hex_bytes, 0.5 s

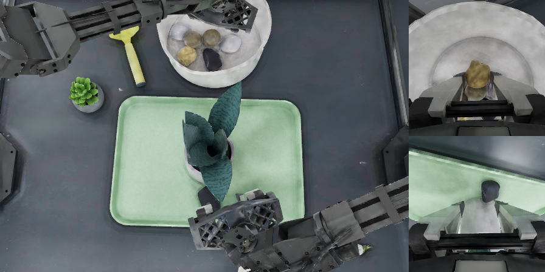R 45 738 86, -16 88 44, -95 -2 -31, 51. L 37 746 477, 9 94 33, 94 3 -33, 38. Camera 791, 1 96 28, 100 -1 0

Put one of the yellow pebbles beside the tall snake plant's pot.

7BB4767B27A2972AF719F66B7555717648DB909AC9
